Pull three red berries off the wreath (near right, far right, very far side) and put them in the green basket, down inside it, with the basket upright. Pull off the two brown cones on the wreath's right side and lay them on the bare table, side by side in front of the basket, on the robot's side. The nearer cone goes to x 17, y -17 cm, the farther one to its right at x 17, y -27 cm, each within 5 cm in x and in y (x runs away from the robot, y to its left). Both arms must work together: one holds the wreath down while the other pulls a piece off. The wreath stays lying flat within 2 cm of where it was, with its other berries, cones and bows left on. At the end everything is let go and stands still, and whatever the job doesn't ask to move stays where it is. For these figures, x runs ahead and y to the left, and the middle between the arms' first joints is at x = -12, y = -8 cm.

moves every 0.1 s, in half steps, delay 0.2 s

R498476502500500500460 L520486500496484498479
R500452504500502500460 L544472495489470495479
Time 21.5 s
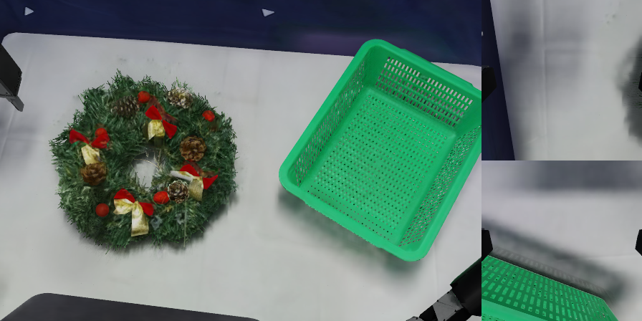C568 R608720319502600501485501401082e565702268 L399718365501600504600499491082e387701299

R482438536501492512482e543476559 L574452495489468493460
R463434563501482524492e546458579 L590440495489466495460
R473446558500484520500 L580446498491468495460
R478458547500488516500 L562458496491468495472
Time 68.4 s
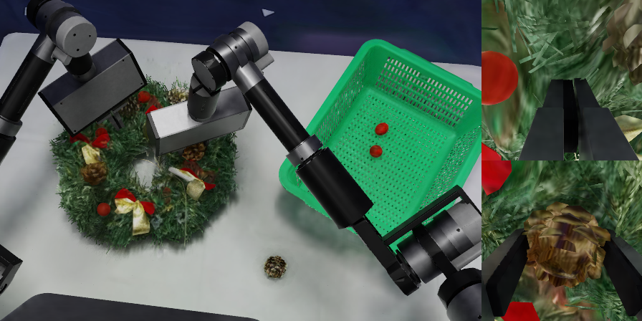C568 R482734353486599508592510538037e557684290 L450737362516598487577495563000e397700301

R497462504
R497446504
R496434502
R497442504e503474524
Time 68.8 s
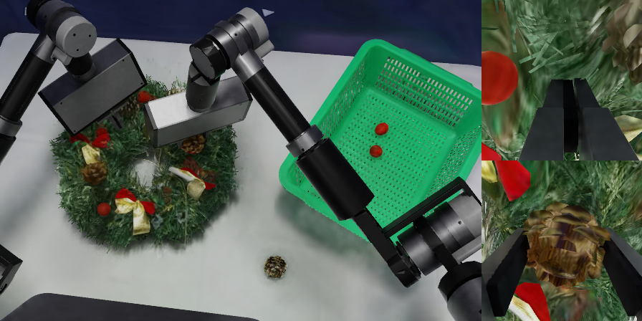C568 R482725354486599508592510537037e556681293 L450737362516598487577495563000e397700301

R497458504e504478520
R498478502
R498494500
hold
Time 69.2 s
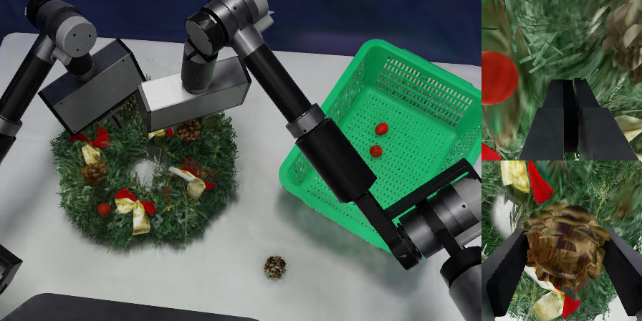C568 R481716355485599509592511537037e556677296 L450737362516598487577495563000e397700301

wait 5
R502500498e504502500
R509498493500506500490e510506499
R518496486500514498490e518510498
R529496476498518498490e526516499
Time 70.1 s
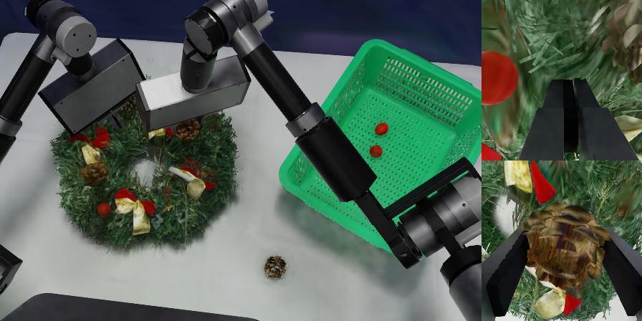C568 R481715353485598509593511536037e557677296 L450737362516598487577495563000e397700301

R536498465498522498490e534520496
R543500458498526496490e540522495
R550500450497528494490e544524495
R556504443497530494490e547526492
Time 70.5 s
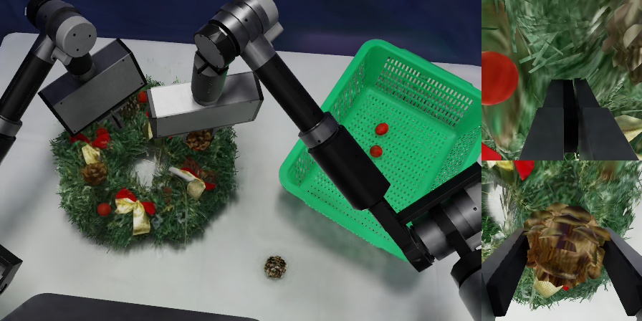C568 R488714346488599509598510519037e563681295 L450737362516598487577495563000e397700301

R559508436497532494490e551526490
R564510430499532492490e553526488
R567510425499530490490e553526486
R569512421499528490490e550524484
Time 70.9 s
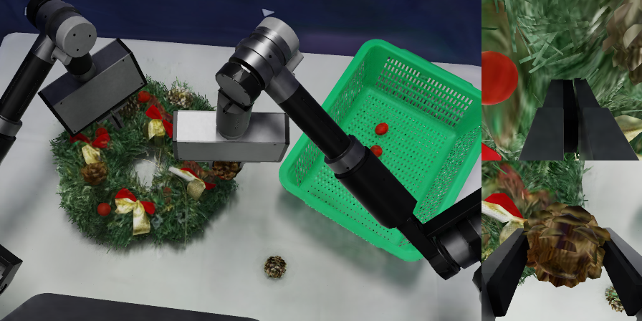C568 R500715333495599509600505494037e573686293 L450737362516598487577495563000e397700301

R567514423501528490490e550524482
R567514425501526490490e548520482
R562512432501522490490e544518483
R555512441503518492490e538514485
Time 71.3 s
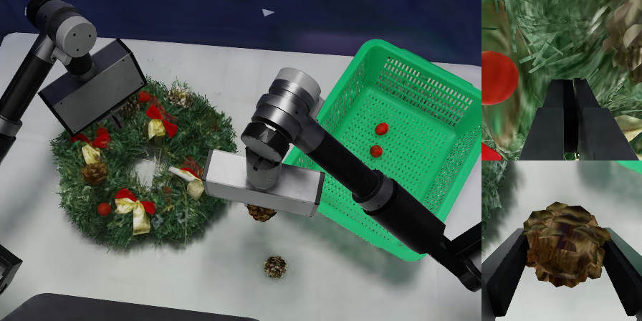C568 R515717316505599509596498473037e582691290 L450737362516598487577495563000e397700301

R546510450503516494490e533512486
R536506463501512494490e523508489
R520504479502506496490e513504494
R507502491e506502497
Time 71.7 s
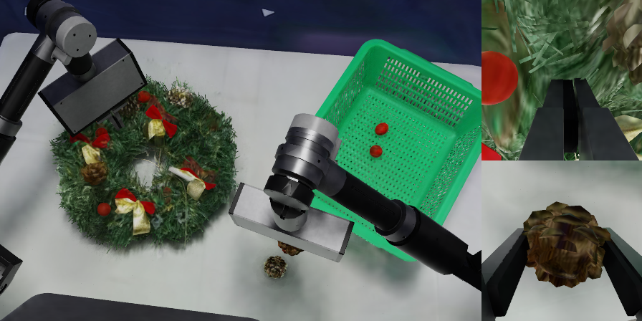C568 R525719305512599509592493460037e589693288 L450737362516598487577495563000e397700301

hold
hold
hold
hold
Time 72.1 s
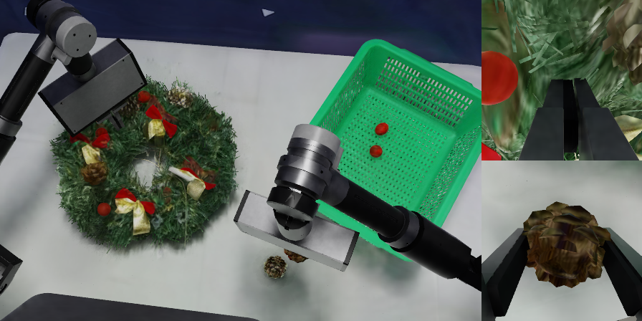C568 R525719304512599510591493460037e590694286 L450737362516598487577495563000e397700301

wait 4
R500504500e501506494
R498510500500500504490e497520476
R498520498501502506490e492538453
R502530496503506506490e488550431
R509538491503508506490e483556413
R518542486500510502490e482556401
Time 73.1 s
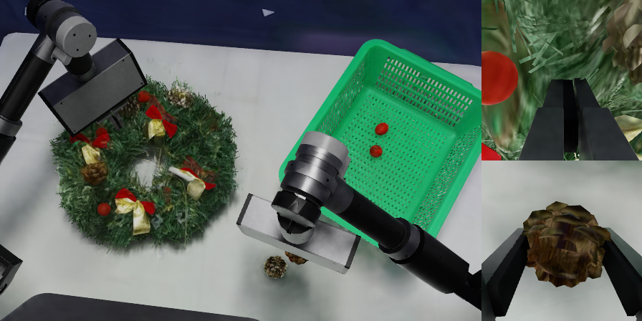C568 R526723304511599511591495458037e588700277 L450737362516598487577495563000e397700301

R532546480498512498490e479552394
R543546473496512497490e479546392
R548544468495512495490e481536397
R548540468495512493490e483526409
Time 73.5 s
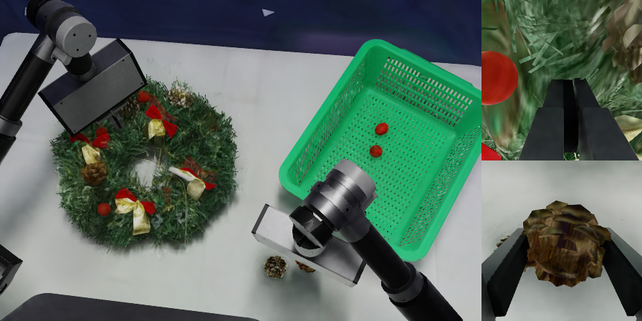C568 R533733302512599511587494451037e585711258 L450737362516598487577495563000e397700301

R541530471495510493490e486516431
R526518479495506495490e491508459
R509506491e496502484
hold
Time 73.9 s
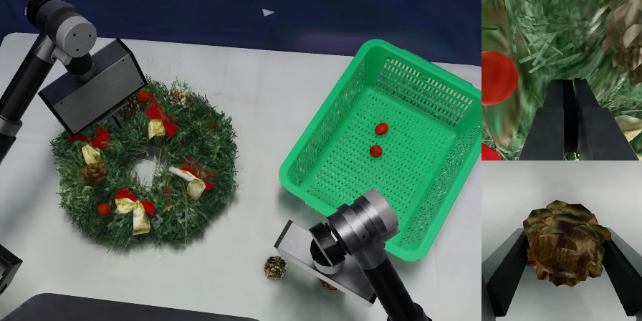C568 R542739296518598507583488446037e582715243 L450737362516598487577495563000e397700301

hold
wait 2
R500512500
R500524500
R500528498
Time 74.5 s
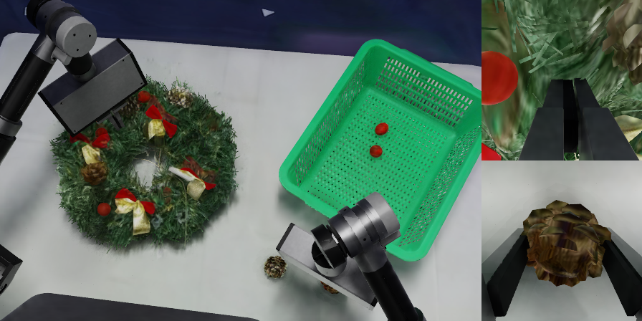C568 R541740296518598507583489446037e582716241 L450737362516598487577495563000e397700301

R500530498
R502520498
R502506498500500500521
R500500500500500500521
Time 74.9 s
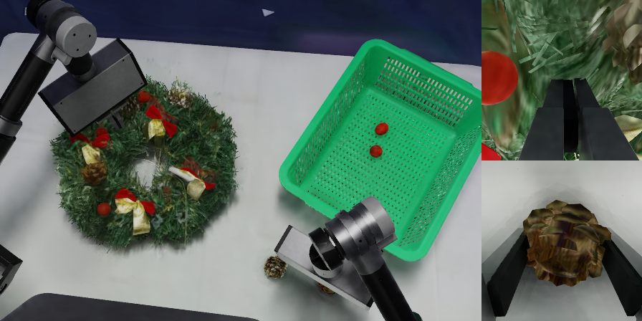C568 R541745296518598506583489445037e583716239 L450737362516598487577495563000e397700301

R500500500500500500513
hold
hold
hold
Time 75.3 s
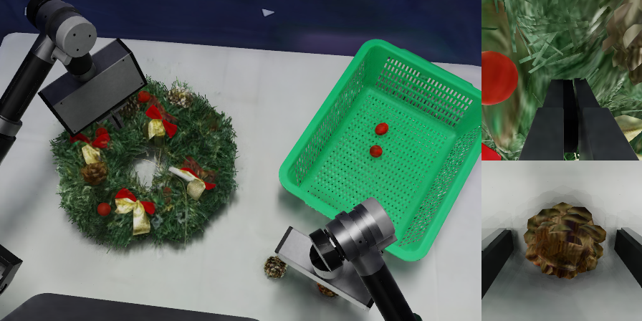C568 R541745296518598507583489445058e583716239 L450737362516598487577495563000e397700301

R500482500 L500492498
R500464500 L500482498
R491454505500498502500 L500476500500516500500
R483448510500494504500 L500470500500532502500
R458446523499486512500 L500458502500536502500
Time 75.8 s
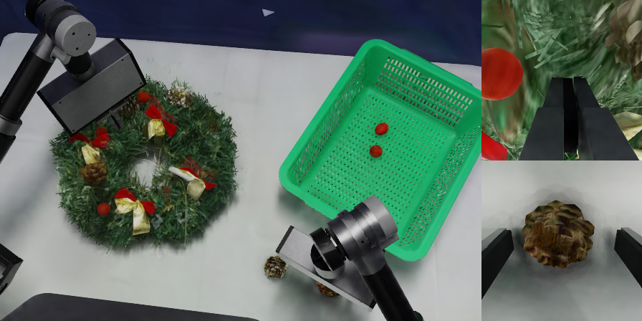C568 R541739296518598506583488446058e581715242 L450735361515598486580496559000e397699303

R438446534498478518500 L500450502500538500500
R430448537496476519471 L515448522500538500521
R430448537496478519471 L527450543500536502521
R445460529498484514461 L529458543502538502520
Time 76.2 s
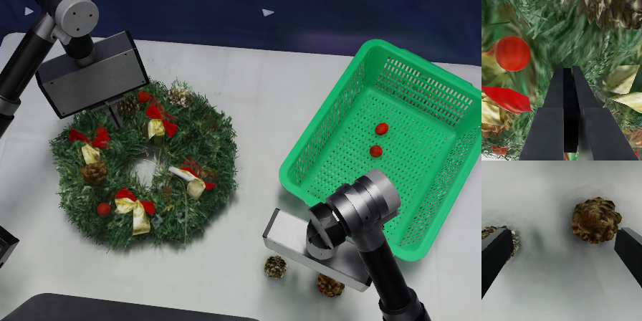C568 R530728302506600506591497459038e575712251 L450726362510598481594497534014e398692311

R460470521499488510468e487482540 L524468533502538502513
R481484510498494504494e501490526 L512482519500520502500
R497496504 L503492508
hold
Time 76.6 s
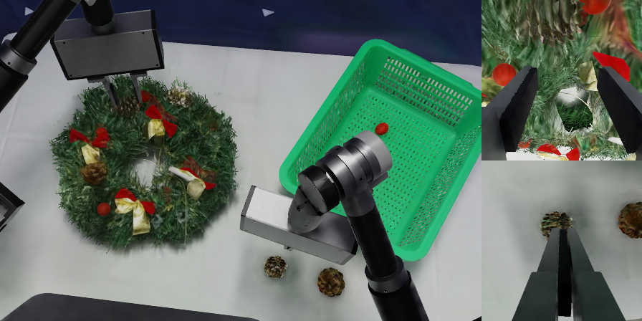C568 R522721307497600505594504467000e569709258 L455719369504598481599498511034e401683320

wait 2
L502500500500502500500e502500500
L502502504502510500500e506498501
L505504509502520500500e512496503
L510504513502526500500e521492504
L514504514502532500500e525488505
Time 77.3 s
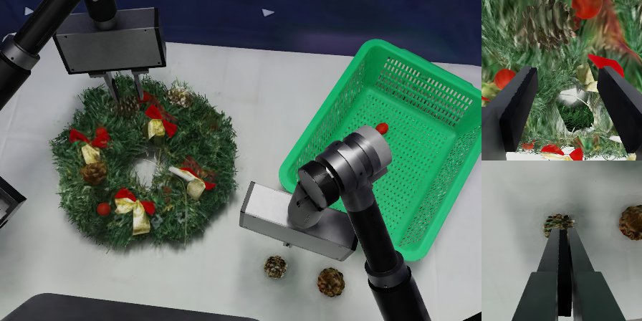C568 R522721307498600505594504467000e569708260 L456720370503598481600498504034e403682321

L514504516502538500500e527486507
L512504517500542500500e531484506
L514504516500546502500e533484506
L514502516500546502500e533482506
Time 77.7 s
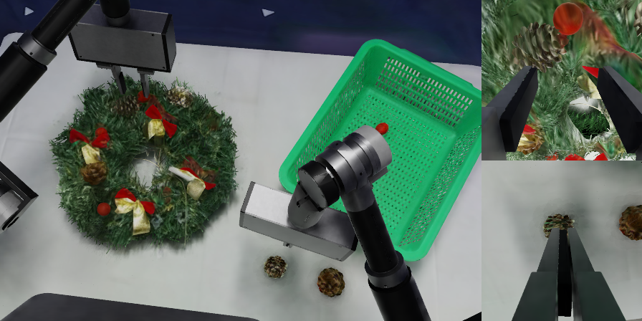C568 R522721307498600505594504467000e569708260 L458721373497598482597498475034e408679322

L514502516500544502500e533482506
L512502515498540502500e531484504
L511500511498536502500e527484503
L509498509498530502500e523488503
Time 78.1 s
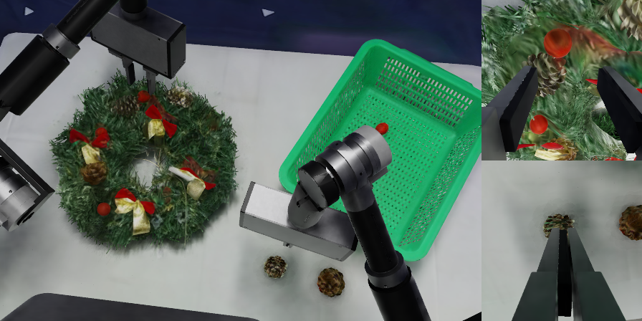C568 R522721306498600505594504467000e569708260 L461722377489598484581499442034e415676324

L507500507498524502500e516490502
L504500503500514502500e510494501
Le504498500
hold
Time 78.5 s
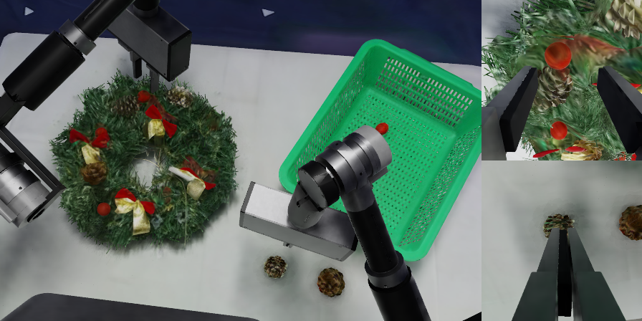C568 R522721306498600505594504467000e569708260 L462722378486598485572500431034e418674324

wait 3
R491500509500498502500e497498506
R461500529500494504500e485488522
R423500550501492506500e469474540
R393500563499488508500e454462556
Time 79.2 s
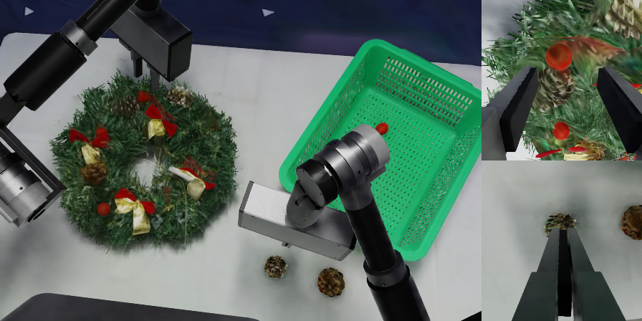C568 R516722310496600504595505469000e566706264 L462722378486598485572500431034e418674324

R377500567497486510500e447452561
R373498564499488508500e443446561
R378498553499490506500e444442555
R394498541499492506500e449446546
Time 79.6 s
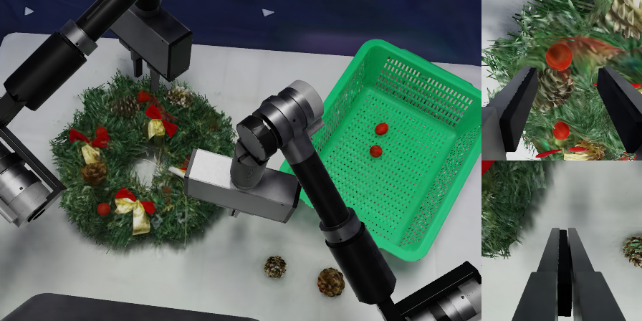C568 R494723323489599502597511476000e558698273 L462722378486598485572500431034e418674324

R421500530498494504500e462456533
R452500516e474472521
R481498506e489488507
hold
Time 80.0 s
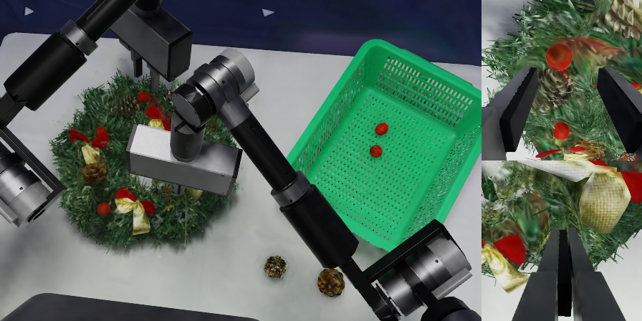C568 R476723329486599501597514480000e550690280 L462722378486598485572500431034e418674324

hold
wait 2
R500512500 L498508500
R500524498 L494518503
R502528498 L494522503
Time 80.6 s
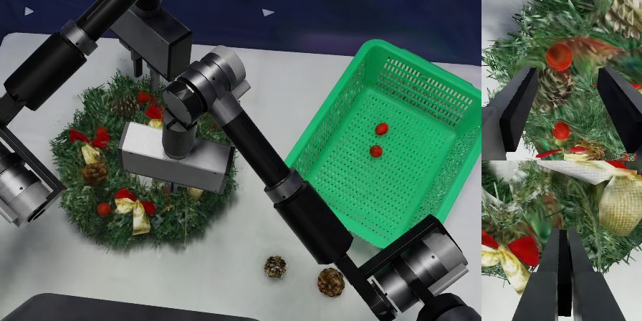C568 R475723330486599501597514480000e550689281 L462722378486598485572500431034e418674324

R502528500e524502513 L494522503e479498509
R502524500e529498521 L494518501e475494511
R504514503 L490510503
R502514502 L496510500
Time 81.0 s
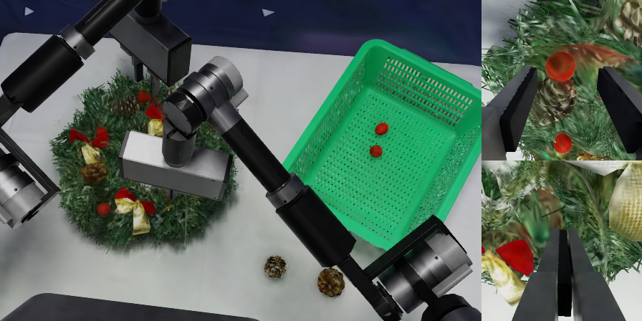C568 R475729329485599501597514481000e552690281 L461727379486598485572500430034e416675324

R500516500 L498512498
R500518500e518498512 L498512498
R500516500e520496518 L498514498e485496508
R504514503 L498512498e483494510
